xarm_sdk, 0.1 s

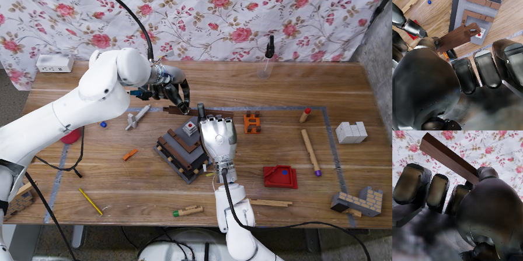R 559 -14 339, 83 35 -42, -50 15 -86, 15, tips 4 -159 236, 4 -184 238, 9 -150 145, 31 -152 139, 49 -153 126. L 562 24 349, -41 -38 -83, 87 10 -47, 13, tips -29 160 222, -30 184 221, -17 159 128, 3 163 122, 21 171 111. Camera 109 -12 1041, 49 1 -87, 2 -100 0
right.set_servo_cartesian([558.9, -13.6, 339.2, -116.4, 17.2, -75.4])
right.set_gripper_position(137)
right.move_thumb(3.8, -159.1, 235.7)
right.move_index(3.6, -183.6, 237.6)
right.move_middle(9.0, -149.6, 144.9)
right.move_ring(30.6, -152.3, 138.6)
right.move_little(49.4, -152.6, 125.9)
left.set_servo_cartesian([561.7, 23.7, 349.4, -150.3, 16.8, 105.7])
left.set_gripper_position(118)
left.move_thumb(-29.4, 159.7, 222.2)
left.move_index(-29.7, 184.0, 221.0)
left.move_middle(-17.0, 158.7, 127.9)
left.move_ring(3.1, 162.6, 122.2)
left.move_little(20.6, 170.9, 110.8)

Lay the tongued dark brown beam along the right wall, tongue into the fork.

right.set_servo_cartesian([559.1, -14.2, 338.8, -116.5, 17.3, -75.5])
right.set_gripper_position(268)
right.move_thumb(3.8, -159.0, 235.7)
right.move_index(3.7, -183.3, 237.5)
left.set_servo_cartesian([562.0, 22.6, 349.4, -150.3, 16.7, 105.7])
left.set_gripper_position(0)
